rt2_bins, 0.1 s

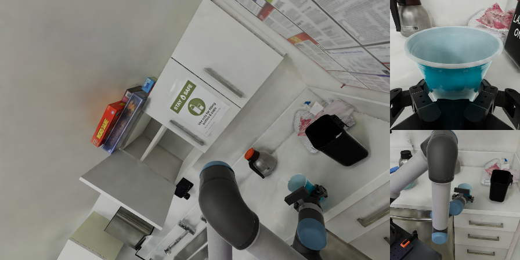R 545 -165 47, 86 31 -40, 33 -94 0, 74. Camera 24 -656 687, 66 75 -8, 39 -43 -82

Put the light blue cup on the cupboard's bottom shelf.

0 128 128 135 128 128 128 34
